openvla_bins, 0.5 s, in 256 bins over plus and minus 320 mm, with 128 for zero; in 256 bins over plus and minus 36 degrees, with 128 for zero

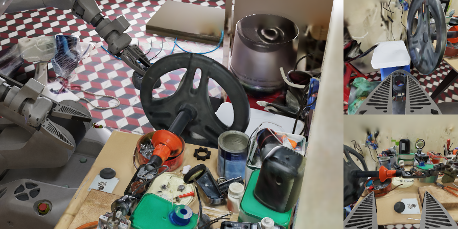R -278 54 1714, 88 47 4, -29 60 -74, 119. L -99 -172 2138, 70 72 -1, -53 51 -68, 34. Camera 1230, 0 -80 -60

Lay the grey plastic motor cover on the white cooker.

128 128 128 128 128 128 253 180 145 123 129 114 118 58
